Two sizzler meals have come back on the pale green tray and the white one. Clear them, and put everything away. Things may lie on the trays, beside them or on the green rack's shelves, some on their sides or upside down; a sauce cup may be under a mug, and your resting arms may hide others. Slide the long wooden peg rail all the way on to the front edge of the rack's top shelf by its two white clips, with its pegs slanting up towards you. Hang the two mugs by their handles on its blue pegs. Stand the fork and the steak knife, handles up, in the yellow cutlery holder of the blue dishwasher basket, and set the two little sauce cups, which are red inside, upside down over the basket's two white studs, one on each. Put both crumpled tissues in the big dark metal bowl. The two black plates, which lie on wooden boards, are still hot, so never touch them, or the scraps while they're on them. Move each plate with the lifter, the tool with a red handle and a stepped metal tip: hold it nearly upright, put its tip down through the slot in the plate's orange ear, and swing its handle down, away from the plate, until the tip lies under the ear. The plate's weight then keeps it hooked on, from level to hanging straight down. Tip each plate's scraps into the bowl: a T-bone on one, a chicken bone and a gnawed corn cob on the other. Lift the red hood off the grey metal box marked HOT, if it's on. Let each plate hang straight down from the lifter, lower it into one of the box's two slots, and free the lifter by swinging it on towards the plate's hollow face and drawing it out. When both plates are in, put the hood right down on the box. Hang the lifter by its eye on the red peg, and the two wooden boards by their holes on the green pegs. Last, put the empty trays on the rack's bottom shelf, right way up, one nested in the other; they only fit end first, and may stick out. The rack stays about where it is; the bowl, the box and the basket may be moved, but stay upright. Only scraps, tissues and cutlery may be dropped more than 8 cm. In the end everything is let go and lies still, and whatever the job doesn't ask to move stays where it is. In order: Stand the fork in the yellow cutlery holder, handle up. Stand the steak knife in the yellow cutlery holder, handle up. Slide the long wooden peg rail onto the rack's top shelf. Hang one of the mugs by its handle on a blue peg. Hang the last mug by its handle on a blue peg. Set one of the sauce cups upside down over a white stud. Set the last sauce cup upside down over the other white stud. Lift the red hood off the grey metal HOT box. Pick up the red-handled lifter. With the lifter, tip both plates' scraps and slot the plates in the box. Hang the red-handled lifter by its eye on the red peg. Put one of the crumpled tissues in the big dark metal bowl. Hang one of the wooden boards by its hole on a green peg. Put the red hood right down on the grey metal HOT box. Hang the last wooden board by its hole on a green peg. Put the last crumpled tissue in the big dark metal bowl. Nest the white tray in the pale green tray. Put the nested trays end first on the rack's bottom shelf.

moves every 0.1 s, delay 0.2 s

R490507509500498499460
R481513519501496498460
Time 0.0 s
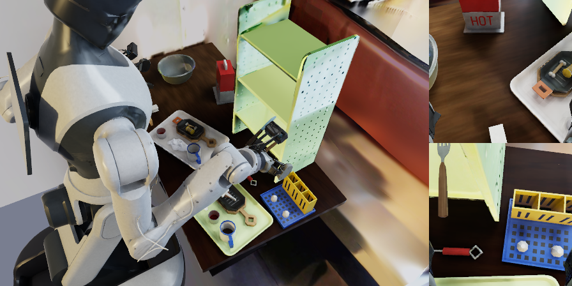C550 R556714418567556549558501419121e451712350 L442711524594527520520503402121e339676447

R475518523501495498460
R482513515501497499460
R484512512500497500462
R486510512500497499477
R486511512501497499492
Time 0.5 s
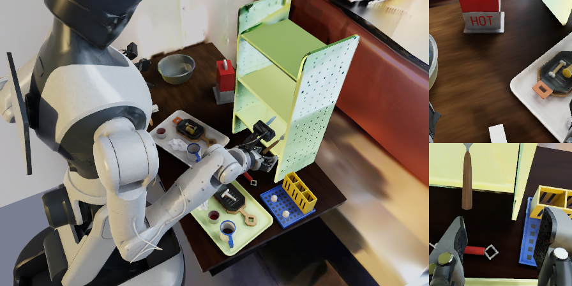C550 R548719425566553553563500422056e445712349 L442711524594527520520503402121e339676447

R489509509
R491508507
R493506507500499500500
R494505506
R494505505500499500500
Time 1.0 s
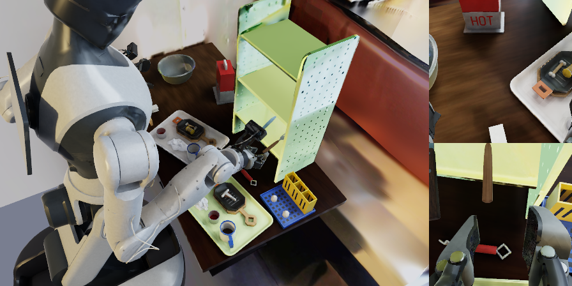C550 R543723430566551556565499424041e441711349 L442711524594527520520503402121e339676447

R494505505
R494505505500499500500
R496504503
R498502501
hold
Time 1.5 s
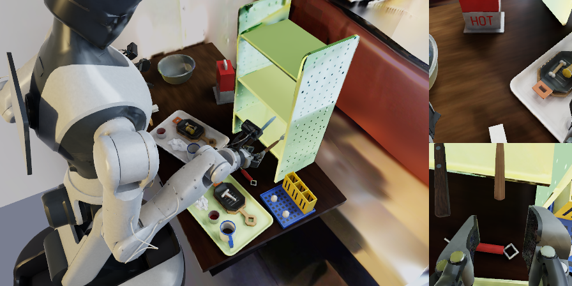C550 R541724432565551557566499425041e440711349 L442711524594527520520503402121e339676447

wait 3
R508509509
R517516518
R521516521
R518511517
R515508513
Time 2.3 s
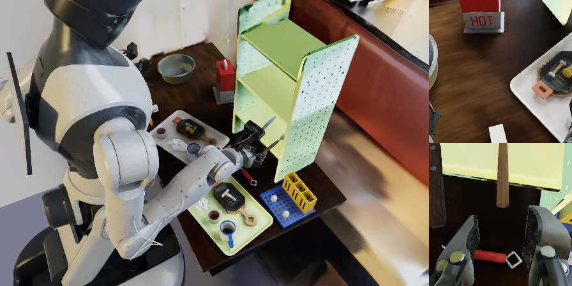C550 R544729436565551557566499425041e443712351 L442711524594527520520503402121e339676447

R510505509
R507502506
R504500503501500499460
R502499501501500499460
R501500500500500500473
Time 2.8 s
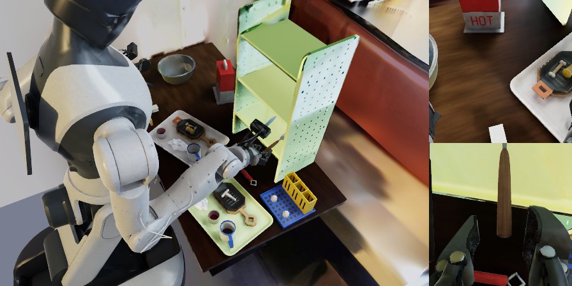C550 R550733441565551557566499425034e448713356 L442711524594527520520503402121e339676447

R500500500500500500488
R500500500500500500488
R500500500500500500488
R500496500
R500491500
R491482491
R481476482
